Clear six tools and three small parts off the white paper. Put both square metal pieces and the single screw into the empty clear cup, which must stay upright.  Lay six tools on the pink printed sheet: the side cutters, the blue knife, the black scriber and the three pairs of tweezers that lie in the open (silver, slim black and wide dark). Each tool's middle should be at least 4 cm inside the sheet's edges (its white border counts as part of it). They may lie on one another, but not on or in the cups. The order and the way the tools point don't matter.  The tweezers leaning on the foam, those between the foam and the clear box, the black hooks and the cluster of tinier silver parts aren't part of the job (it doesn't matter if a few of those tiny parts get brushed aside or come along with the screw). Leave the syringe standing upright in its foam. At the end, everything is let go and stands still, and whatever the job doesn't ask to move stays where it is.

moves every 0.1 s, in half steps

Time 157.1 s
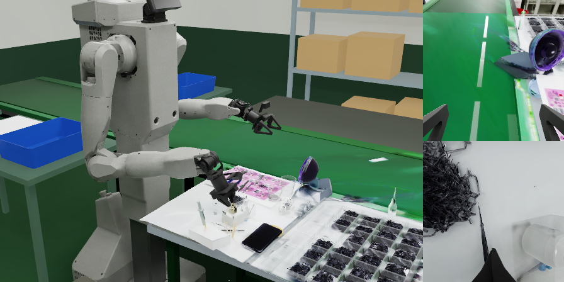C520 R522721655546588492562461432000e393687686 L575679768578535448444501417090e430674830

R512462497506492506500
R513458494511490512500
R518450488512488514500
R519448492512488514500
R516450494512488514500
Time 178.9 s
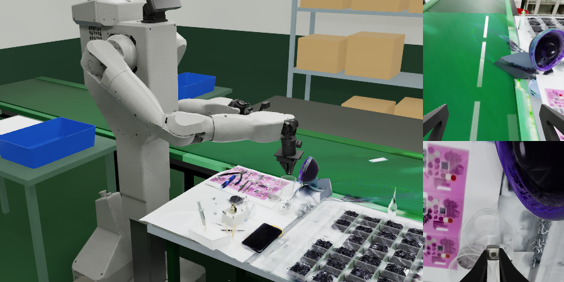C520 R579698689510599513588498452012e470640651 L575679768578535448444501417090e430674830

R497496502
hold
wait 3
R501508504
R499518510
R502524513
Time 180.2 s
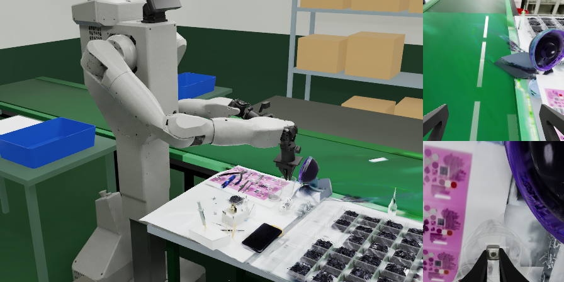C520 R579706692509599515588499453012e470643655 L575679768578535448444501417090e430674830

R499520503
R501516502
R501518502
R499520503
R501520502
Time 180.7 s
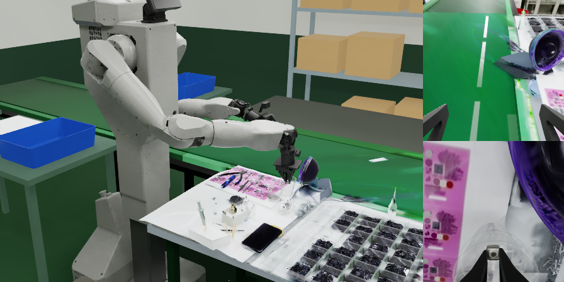C520 R579710691509599514588499453012e470644657 L575679768578535448444501417090e430674830

R501518502
R501514502e497512514
R499508503e496510512
R498508504
R496506505
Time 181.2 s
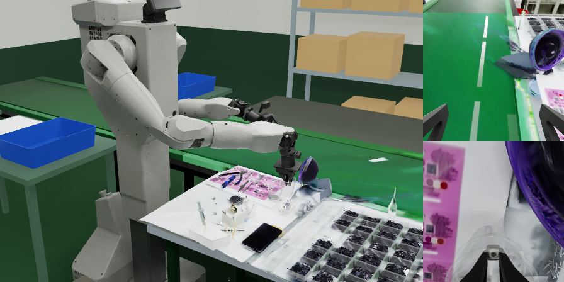C520 R580712691510598514588498452012e469646659 L575679768578535448444501417090e430674830

R498504504
R498504501
R498504501
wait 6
R500500500500500500514
R500500500500500500508
R500500500500500500506
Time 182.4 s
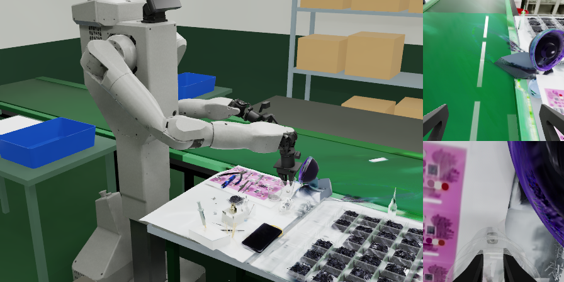C520 R579712692510598514588498452020e469646659 L575679768578535448444501417090e430674830

hold
hold
hold
R498470494
R495442489
R472426468
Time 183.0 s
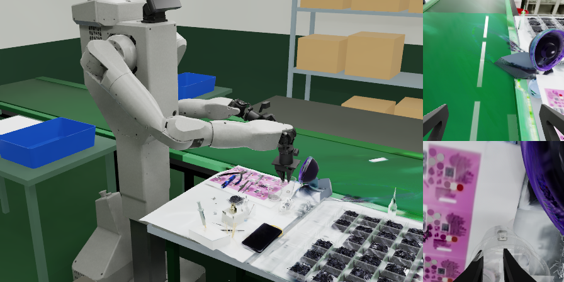C520 R577707693508598516589501454019e468646655 L575679768578535448444501417090e430674830

R454422442
R437456427498498497500
R433490429498494497500
R434504441499492498500e433522443
R431512455502488499500e430526453
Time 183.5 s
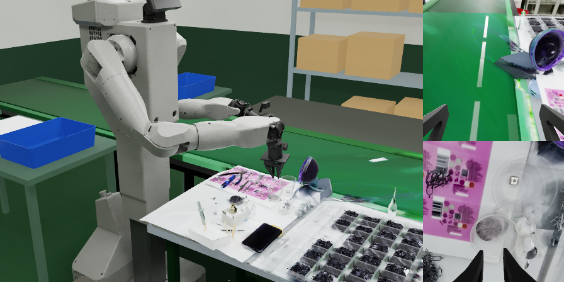C520 R565699680510598515590498457019e456646638 L575679768578535448444501417090e430674830

R430514460503484498500
R431512462501482497500
R432510456501484497500
R431510450501486497500
R430512453501486497500
